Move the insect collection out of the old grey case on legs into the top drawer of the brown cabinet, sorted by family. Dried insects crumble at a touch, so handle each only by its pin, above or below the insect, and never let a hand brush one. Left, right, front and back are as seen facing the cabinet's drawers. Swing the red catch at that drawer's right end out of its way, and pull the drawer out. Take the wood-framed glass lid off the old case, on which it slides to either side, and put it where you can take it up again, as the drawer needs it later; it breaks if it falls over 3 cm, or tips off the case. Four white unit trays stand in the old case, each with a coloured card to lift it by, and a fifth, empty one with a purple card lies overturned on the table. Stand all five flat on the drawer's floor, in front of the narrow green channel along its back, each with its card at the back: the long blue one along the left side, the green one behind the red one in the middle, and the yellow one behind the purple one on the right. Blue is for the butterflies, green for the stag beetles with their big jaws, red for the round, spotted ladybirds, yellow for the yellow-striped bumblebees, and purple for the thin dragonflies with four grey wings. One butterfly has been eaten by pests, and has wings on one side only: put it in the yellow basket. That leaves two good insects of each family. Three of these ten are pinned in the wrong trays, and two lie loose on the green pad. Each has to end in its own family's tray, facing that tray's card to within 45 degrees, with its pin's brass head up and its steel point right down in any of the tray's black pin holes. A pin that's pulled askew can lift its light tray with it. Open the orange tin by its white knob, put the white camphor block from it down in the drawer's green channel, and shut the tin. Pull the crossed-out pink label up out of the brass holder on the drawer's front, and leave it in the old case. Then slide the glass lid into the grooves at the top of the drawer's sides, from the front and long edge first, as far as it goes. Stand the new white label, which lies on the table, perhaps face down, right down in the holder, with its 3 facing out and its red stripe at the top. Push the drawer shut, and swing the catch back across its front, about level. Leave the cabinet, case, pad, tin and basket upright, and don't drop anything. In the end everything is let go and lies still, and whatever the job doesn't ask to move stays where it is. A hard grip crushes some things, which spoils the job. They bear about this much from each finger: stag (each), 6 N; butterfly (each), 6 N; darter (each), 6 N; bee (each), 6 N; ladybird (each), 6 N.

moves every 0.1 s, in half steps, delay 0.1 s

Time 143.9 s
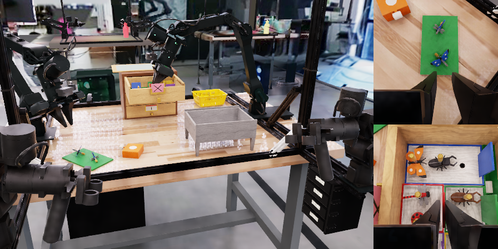C521 R466581575455588486471501596003 L405600506538588472445497417018

R500504500
hold
hold
hold
R500500500501500498515
R500500500501500498515
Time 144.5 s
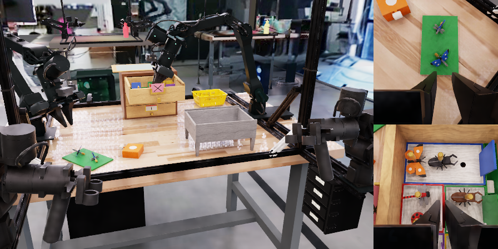C521 R466582575455588486471501596004 L405600506538588472445497417018

R499500502500500500512
hold
hold
hold
hold
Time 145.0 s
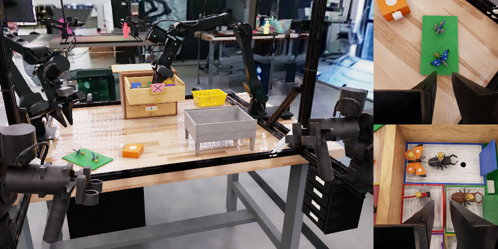C521 R466582575456588486471501596016 L405600506538588472445497417018

R504474501
R507450500
R513446477
R518460456
R520472450
R511484473
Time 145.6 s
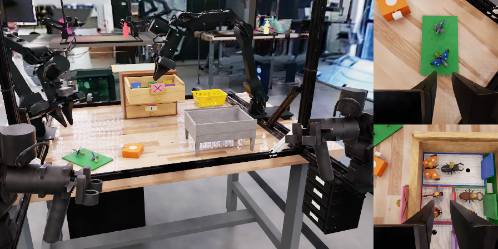C521 R468572569456588485471501596016 L405600506538588472445497417018

R508494476
R509498474
R509498472
R507498478
R505498484
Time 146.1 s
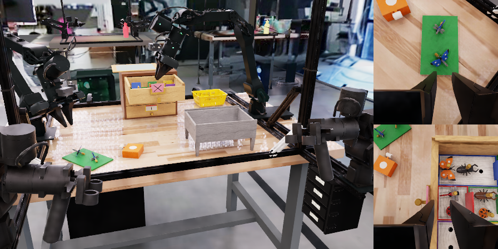C521 R471570562455588486471501596016 L405600506538588472445497417018

R505500486
R504500488
R503500490
R503500490499502502500
R504500491
